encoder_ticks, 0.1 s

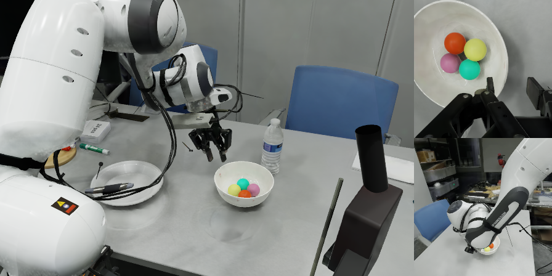R joints 10 39 1 -101 -26 135 27, 644 73 114, 2 -29 -96, -6 95 -29, 44. Camera -172 -401 780, 72 45 -53, 53 -85 0
2166,2497,2057,899,1754,3588,2354,44

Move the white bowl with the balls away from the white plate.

2160,2524,2046,885,1742,3633,2362,44
